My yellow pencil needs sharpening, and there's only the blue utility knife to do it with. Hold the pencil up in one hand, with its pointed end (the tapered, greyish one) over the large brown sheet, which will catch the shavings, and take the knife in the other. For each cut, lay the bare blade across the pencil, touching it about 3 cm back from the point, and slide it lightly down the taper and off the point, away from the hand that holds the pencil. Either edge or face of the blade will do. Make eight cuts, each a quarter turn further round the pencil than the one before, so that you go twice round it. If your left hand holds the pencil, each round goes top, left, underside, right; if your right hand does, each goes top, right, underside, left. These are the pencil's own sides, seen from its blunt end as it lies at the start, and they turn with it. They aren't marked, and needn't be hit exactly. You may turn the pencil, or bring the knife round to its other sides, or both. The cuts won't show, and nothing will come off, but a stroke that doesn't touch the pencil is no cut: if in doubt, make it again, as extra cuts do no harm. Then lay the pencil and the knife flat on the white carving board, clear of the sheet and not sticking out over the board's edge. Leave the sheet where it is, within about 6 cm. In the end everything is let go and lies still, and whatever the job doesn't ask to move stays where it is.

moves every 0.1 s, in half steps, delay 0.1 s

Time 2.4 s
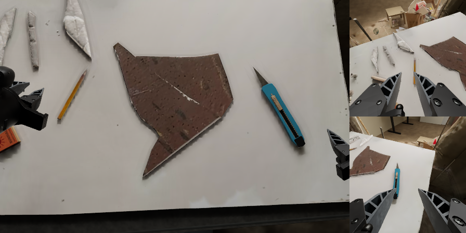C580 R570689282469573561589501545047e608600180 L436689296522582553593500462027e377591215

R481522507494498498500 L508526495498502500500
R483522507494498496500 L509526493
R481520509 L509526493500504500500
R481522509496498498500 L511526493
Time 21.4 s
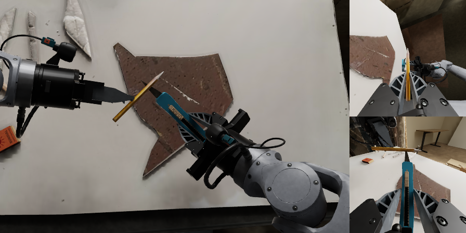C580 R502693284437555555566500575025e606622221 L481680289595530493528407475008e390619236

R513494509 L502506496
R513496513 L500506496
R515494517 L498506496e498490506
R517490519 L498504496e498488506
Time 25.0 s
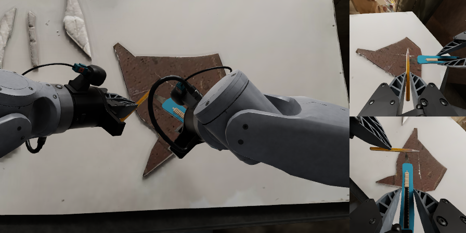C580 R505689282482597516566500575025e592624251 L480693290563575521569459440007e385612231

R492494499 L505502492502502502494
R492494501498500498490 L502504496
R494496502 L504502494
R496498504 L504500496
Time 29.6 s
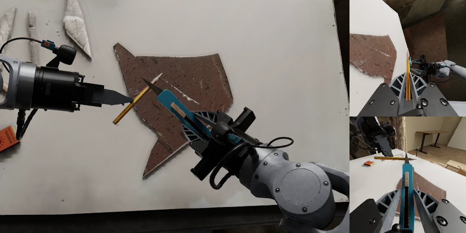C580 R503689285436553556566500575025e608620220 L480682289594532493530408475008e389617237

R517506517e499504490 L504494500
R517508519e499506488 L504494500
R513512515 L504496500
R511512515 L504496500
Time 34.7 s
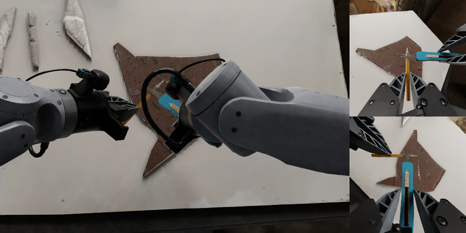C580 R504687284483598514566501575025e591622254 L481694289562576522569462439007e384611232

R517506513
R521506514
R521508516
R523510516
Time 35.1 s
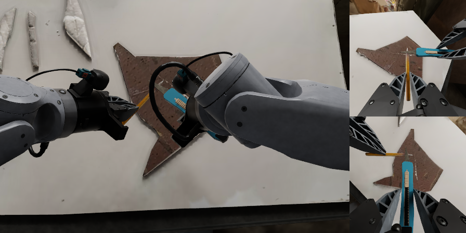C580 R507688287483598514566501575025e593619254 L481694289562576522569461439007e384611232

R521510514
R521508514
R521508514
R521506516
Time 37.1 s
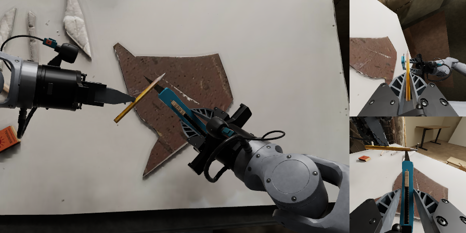C580 R502695286438555555565499576025e606622224 L481681289594533493530409473007e389616238

R501494490 L500502496494500496494
R508488495 L500506496
R514488505 L500504496
R513492511e503496486 L496506496
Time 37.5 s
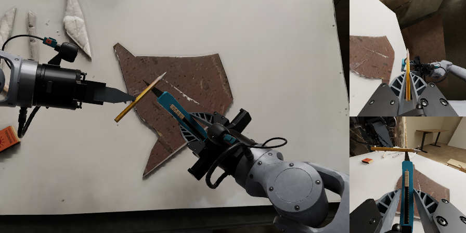C580 R502693284437554555566500575025e606623220 L482680289595530492528407474007e389616238

R515494515e503498486 L496508496
R517496513 L496508496
R517496513 L496506496
R519492513 L496506496
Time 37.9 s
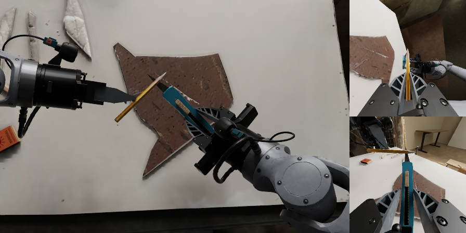C580 R505693287437554555566500575025e607621219 L482680289595531493528407474007e389616238

R519490515 L496506496
R519488515 L496508498
R519488515 L496508498
R519488515 L496506496
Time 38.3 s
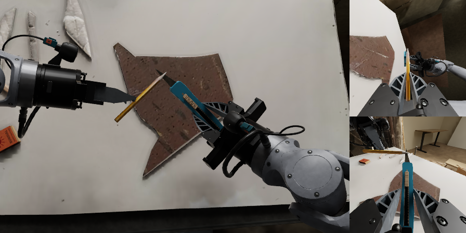C580 R509691289437554555566500575025e609619219 L481680289595531493528407474007e389616238

R517500519 L496506496
R514510523 L496506496
R509510515 L498504496
R502510504491502491490 L498512496507500511494
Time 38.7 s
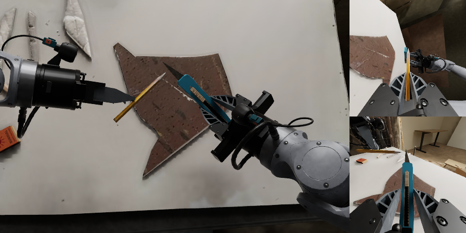C580 R512692292437554556566500575025e609618220 L481680289595531493528408474007e389616238

R500514498481500481490 L498518496516500521494
R492502493482500477490 L500516496522500524494
R487494489480500476490 L502514498524500524494
R481488483480500476490 L502514496522500526494
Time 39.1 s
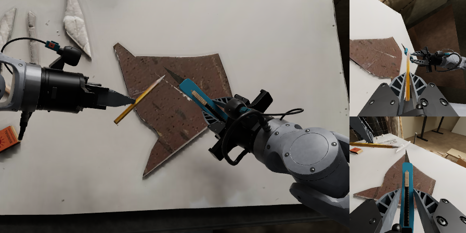C580 R512696289449573545566500575025e607620222 L481685289588548499544419461007e387613236

R483482489482500479490e477534516 L502514496520502524494
R483484493489500489490 L502508496513502513494
R482486495491500489490 L502506498513500513494
R487494485483500483490 L498512498517500517494
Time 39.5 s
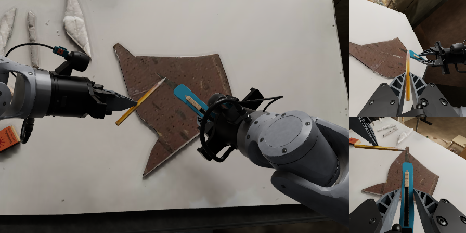C580 R511695287460584536566499575025e603625226 L481688289580560506555431452007e385611234

R481484493487500487490 L502510494515502515494
R480484497489500489490e475518536 L502510494511500515494
R482488495489500489490e484494557 L502510494511500513494
R488490499493498487490 L503510492509502511494
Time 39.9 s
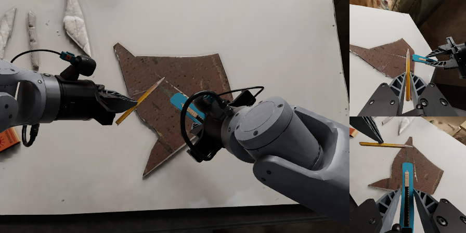C580 R508693284469591526567502574025e599629232 L481690290573567513562444445007e385610233

R492490501495498488490 L501510492507500511494
R492492503496498494490 L500506494506500506494
R494492504496498494490e493484538 L501506492504502506494
R496496500494500494490e491486535 L498508494504500506494
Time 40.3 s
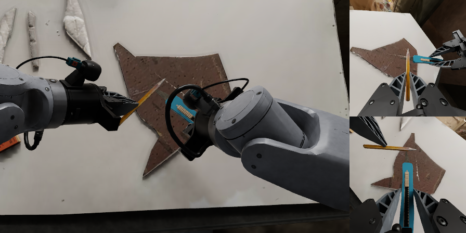C580 R507692283475594521567501575025e597627241 L480691289568571516565451442007e384610233

R492492503498498494490 L502506494504500506494
R494492502496500494490 L500508494504500506494
R492494497494500494490 L502506494506502506494
R494494500496498494490 L502506494506502504494
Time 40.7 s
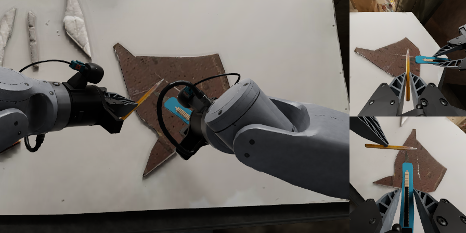C580 R506691283479596518567500574025e594625246 L480692290565574519567456441007e384610233

R492496499496498496490 L504506494504500504494
R494496500498500496490 L503506492
R494494500498500496490 L505504492500502502494
R492494497 L502504494502502502494
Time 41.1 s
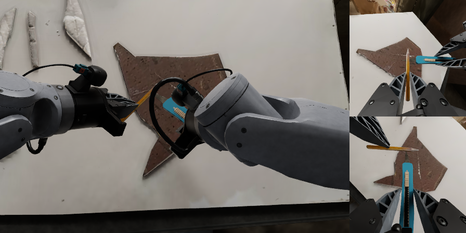C580 R505691282482597516567500575025e592625250 L480693289563575521568459439007e384611232

R492494499498498498490 L502504496502500504494
R494496498496500496490 L502504494
R496496500 L505502492
R496496502 L502502494
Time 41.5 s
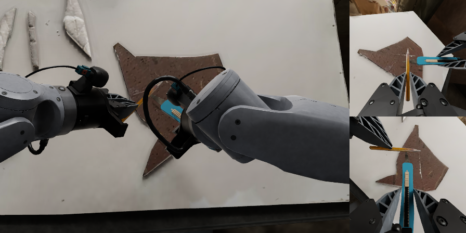C580 R504690282484598514567500575025e591625252 L480693290561576522569462439007e385611233

R500498500 L502502494
L502502494
L502502494
L502502494
L502502496
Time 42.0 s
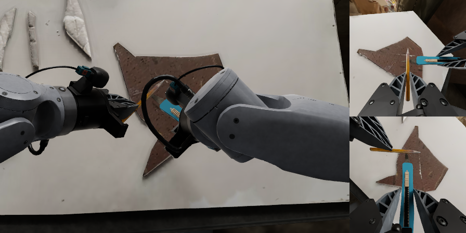C580 R504690282484598514567500575025e590624252 L481693289562576522569461439007e385611233

hold
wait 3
R500492506 L498502498502500500494
R499482510
R503486516
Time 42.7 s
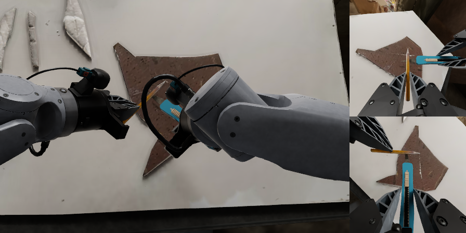C580 R504688282484598514567500575025e591624253 L481694289562576522569461439007e385611232

R507494517
R512496521
R516496523
R514496523
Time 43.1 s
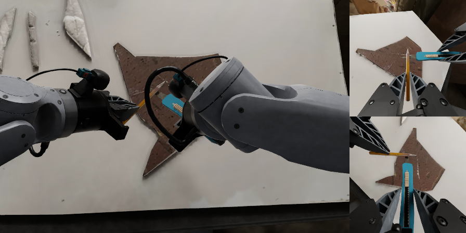C580 R506687285484598513566501575025e592621254 L481694289562575522569462439007e384611232

R514494523
R514492525
R514492523
R514494523
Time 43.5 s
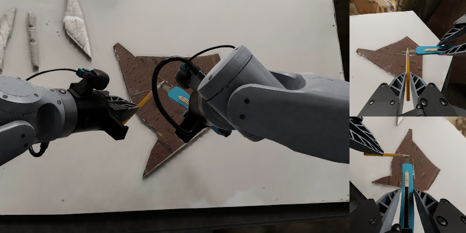C580 R508686288484598513566501575025e593616256 L481694289562576522569462439007e384611232

R514494523
R516498523
R518502521
R513496511509500509490 L500492500491500491494
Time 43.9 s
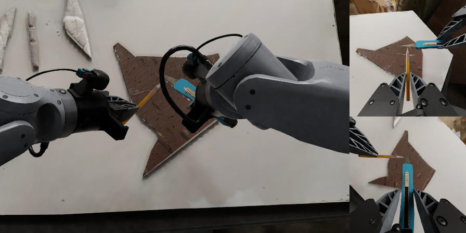C580 R511686292484598514566500575025e596613255 L481694289562576522569462439007e384611232

R506488502519500519490 L500484500481500481494
R501492482520500526490 L495478512480498476494
R502498472520500526490e547514413 L495478514480498474494
R501506466520500526490e541514411 L497478514480498474494
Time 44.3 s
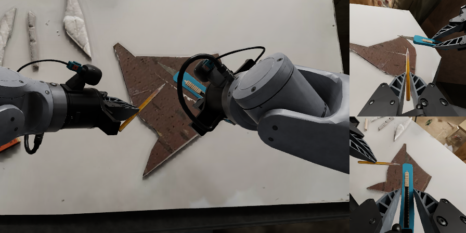C580 R510682293468590530565498576025e603612245 L481690287574567510560441446007e385611233

R497516462518502527490 L497478512480498474494
R497518464518500525490 L499476512478498474494
R496518468518500525490 L499478510478498474494
R492516469518500525490e514506441 L501478512480500474494
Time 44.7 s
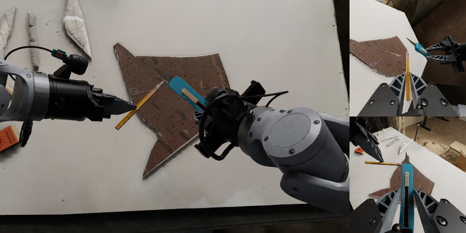C580 R508683288450574545566499575025e609612232 L481686287585552500547422459007e386612235

R492518469518500523490e508516442 L499480510480500474494
R488522469514502523490 L501482508480498476494
R486524471513500519490 L502484506482498479494
R485522481509498513490 L502490504487500485494
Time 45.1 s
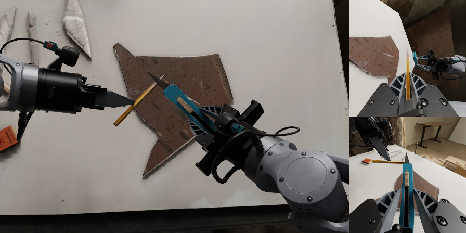C580 R505685284439558555566499575025e610614224 L481681288593536494532410471007e388615237

R485520485505500510490e490530471 L502496502491500491494
R490518497504500506490e488532471 L502496502496500496494
R496524498 L502498502
R504514506
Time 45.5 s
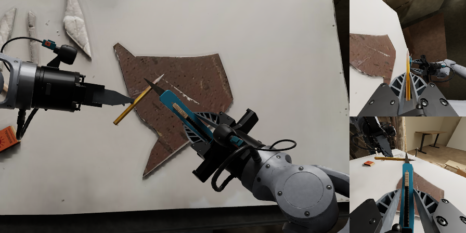C580 R503689284437553556566500575025e609618220 L480681288594532493529408475007e389616238

R507506511 L502496502
R513506515e499504490 L504496500
R515506517e499504488 L504496500
R513510513 L504496502
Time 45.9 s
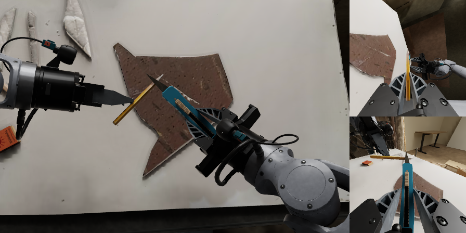C580 R505689286437553556566500575025e608619219 L480681288594532493530408475007e389616238

R511512513 L504496502
R511512515 L504496502
R513512517 L502496500
R513510519 L502496500
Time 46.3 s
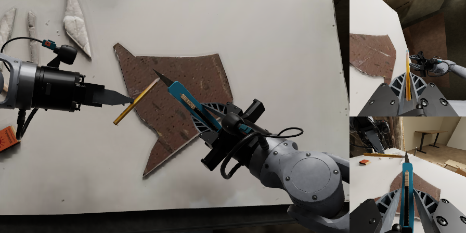C580 R508691289437553556566500575025e608619219 L481681288594532493529408475007e389616238

R513510519 L502496502
R507506513 L502496502
R506496506
R506488504
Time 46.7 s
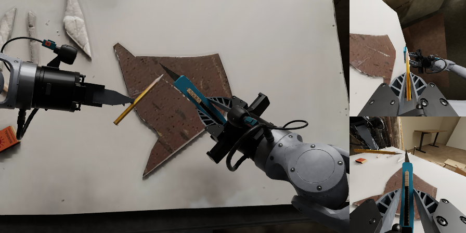C580 R510693292437554556566500575025e608619220 L481681288594532492529408475007e389616238

R510486505
R508486505
R508488503
R506490502
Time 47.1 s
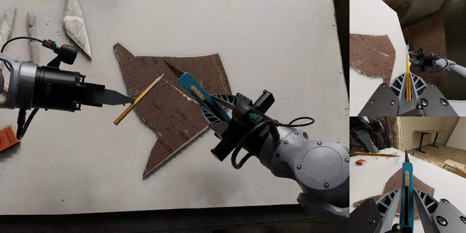C580 R512690292437554556566500575025e609617220 L481681288595532492529408475007e389616238

R504492502
R502492502
R504492500
R504492500
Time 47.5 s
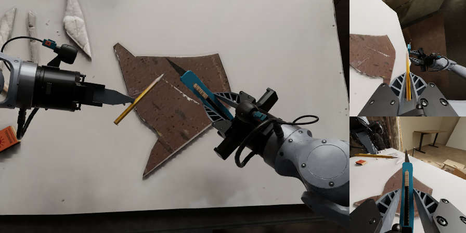C580 R513689293437554556566500575025e610615220 L481681288595532492529408474007e389616238

R502492500
R502492500
R502492500
R504490500
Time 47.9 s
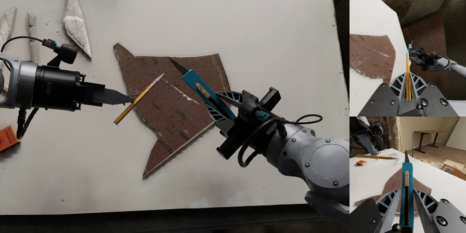C580 R514688293437554556566500575025e611614219 L481681289595532492529408474007e389616238

R502490500
R502492500
R502492500 Le500492506
R504492500 Le500492506
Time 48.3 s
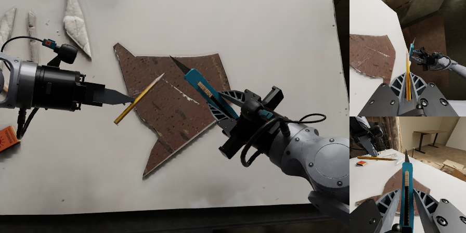C580 R514686293437554556566500575025e611613219 L481680289595531493529408474007e389616238

R502492500 L498504498
R502494500 L498504498
R500496500 L498502498
L498502498
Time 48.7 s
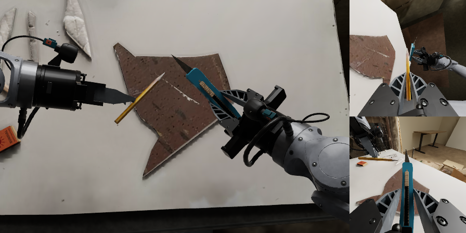C580 R515686293437554556566500575025e612611219 L481681289595532493529408474007e389615239

L498502498
L496504498
L496504498
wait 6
R510506501496502498490 L492510499504496506494
R520512501494504496490 L484518501509494513494
R522514502496504496490 L484516499509496513494
R526518500494504494490 L484514499511494515494
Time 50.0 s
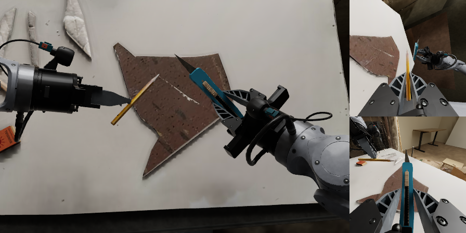C580 R517687293439556556567501574025e612611219 L478684289592539497536411471007e387613237

R528520500492506493490 L484516501513492519494
R530520502492508493490 L484514499511492519494
R520514501494506494490 L492504497507496511494
R520514500494506494490 L492506497507496511494
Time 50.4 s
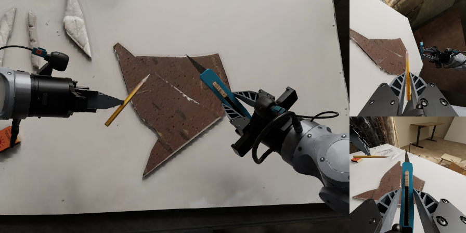C580 R522690293443561555570501571025e613609219 L475687289587550505548419467007e384610233

R522516500494506494490 L488514501511494517494
R528520500492506493490 L484516499513494519494
R520514500494506496490 L492508497509496511494
R520514501494506494490 L492508497507496511494
